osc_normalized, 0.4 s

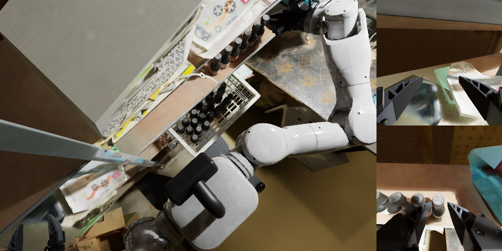R 295 -615 128, 75 6 -65, 7 -100 0, 36. L 255 424 201, 90 -34 -26, -35 -94 -1, 90. Camera 87 -11 858, 15 -13 -98, -66 -76 0

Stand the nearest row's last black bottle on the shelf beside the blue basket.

[-0.368, -0.059, 0.030, 0.001, -0.067, 0.048, 0.17, 0.000, 0.000, 0.000, 0.000, 0.000, 0.000, -1.00]
